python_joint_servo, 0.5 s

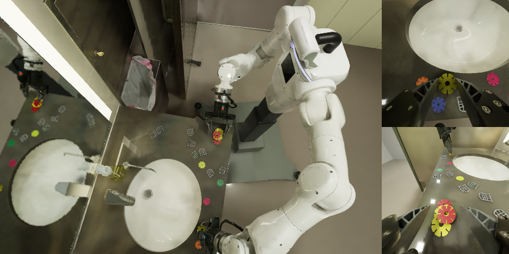R joints -85 -79 60 -121 -24 49 68, 318 144 45, 16 80 -57, 98 -20 0, 58. L joints 132 33 -75 -62 -98 11 -48, 443 570 35, 39 -16 -91, -35 -94 2, 39. Camera 479 437 1071, -3 -31 -95, -100 10 0
right.servo_j([-1.489, -1.375, 1.052, -2.115, -0.418, 0.861, 1.182])
right.gripper.move(0.058)
left.servo_j([2.296, 0.572, -1.311, -1.081, -1.713, 0.185, -0.841])
left.gripper.move(0.039)

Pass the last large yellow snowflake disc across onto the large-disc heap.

right.servo_j([-1.527, -1.440, 1.073, -2.100, -0.400, 0.808, 1.126])
left.servo_j([1.963, 0.623, -1.074, -1.447, -1.713, 0.191, -0.662])
left.gripper.move(0.035)
